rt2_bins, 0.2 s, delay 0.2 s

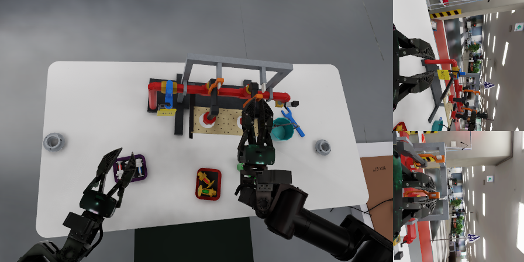R 523 -82 287, 98 -12 14, -11 -99 -6, 17. L 420 267 181, 89 -44 -11, -44 -90 0, 29. Camera 306 191 850, 24 -17 -95, -7 -98 16

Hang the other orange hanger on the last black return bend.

0 127 124 129 126 129 132 255 128 128 128 128 128 128 176
